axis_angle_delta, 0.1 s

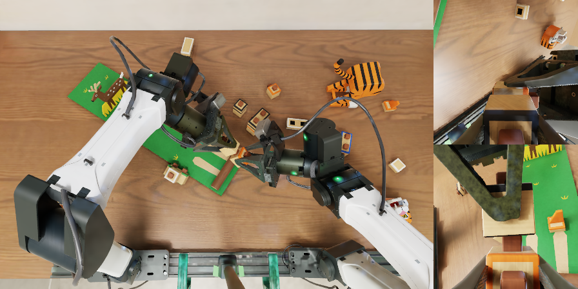R 242 -30 180, 24 89 -40, 85 -39 -37, 31. L 261 6 205, -24 -72 -65, 1 -68 74, 31. Camera 65 33 784, 33 -1 -95, -1 -100 0

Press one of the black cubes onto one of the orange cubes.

right position: -0.2 -0.2 -0.6; rotation: -0.41 0.91 0.03 1.1; gripper: 0.0
left position: 0.1 -0.4 0.2; rotation: -0.77 0.55 -0.32 1.9; gripper: 0.0
